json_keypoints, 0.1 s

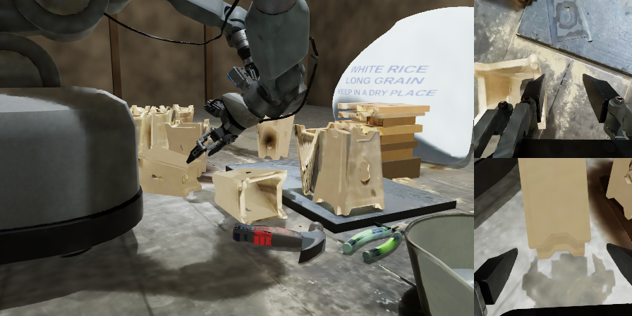R 225 83 93, -45 57 -68, 78 62 0, 97. L 559 361 216, 18 -41 -89, -93 -38 -2, 41. Camera -80 -835 298, 40 89 -21, 91 -41 0
{"right": {"points": [279.7, 14.2, 174.9, 179.5, 46.7, 92.9, 271.1, 119.4, 93.2]}, "left": {"points": [536.8, 410.0, 323.8, 530.3, 349.5, 215.9, 587.0, 372.7, 216.9]}}

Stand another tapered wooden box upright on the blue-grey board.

{"right": {"points": [279.9, 14.4, 175.1, 179.5, 46.6, 93.2, 271.2, 119.7, 93.4]}, "left": {"points": [538.5, 431.7, 323.9, 534.9, 372.6, 215.0, 591.3, 397.8, 217.0]}}
